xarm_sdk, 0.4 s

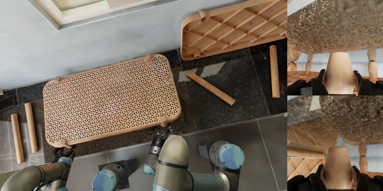R 246 -37 104, 82 -42 -39, 43 90 -7, 56. L 239 562 104, 77 -51 -38, 53 85 -8, 56. Camera 140 -49 1546, 20 7 -98, -21 -97 -11
right.set_servo_cartesian([245.7, -37.2, 103.9, -169.8, 66.6, 163.8])
right.set_gripper_position(544)
left.set_servo_cartesian([239.2, 561.9, 103.6, -168.0, 66.9, 159.3])
left.set_gripper_position(539)

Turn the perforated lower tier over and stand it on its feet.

right.set_servo_cartesian([246.8, -38.2, 81.4, -171.8, 67.6, 161.9])
right.set_gripper_position(162)
left.set_servo_cartesian([240.8, 560.4, 82.0, -169.5, 67.8, 157.8])
left.set_gripper_position(159)
